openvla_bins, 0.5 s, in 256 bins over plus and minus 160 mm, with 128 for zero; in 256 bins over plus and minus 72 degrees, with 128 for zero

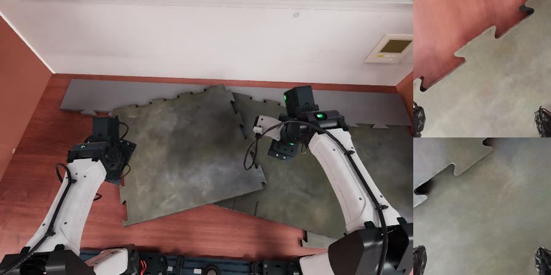R 223 9 718, -4 15 99, 33 -93 16, 83. L -275 78 741, -17 16 97, 34 -92 21, 83. Camera 832, -1 -45 -89

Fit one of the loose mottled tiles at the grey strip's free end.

101 129 185 101 118 90 228 109 129 164 103 116 92 227
